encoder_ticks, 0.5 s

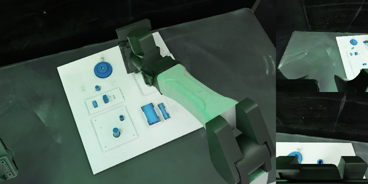R joints 13 130 99 -8 6 4, 582 -130 52, 78 8 -62, 10 -100 0, 38. L joints 1 72 72 -41 0 0, 340 254 222, 76 1 -65, 1 -100 0, 73. Camera 157 -8 767, 40 -13 -91, -31 -95 0
2195,3522,3179,1956,2117,2097,38,2057,2872,2867,1586,2048,2047,73

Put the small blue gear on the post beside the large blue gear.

2196,3563,3184,2012,2118,2096,38,2057,2872,2867,1586,2048,2047,73
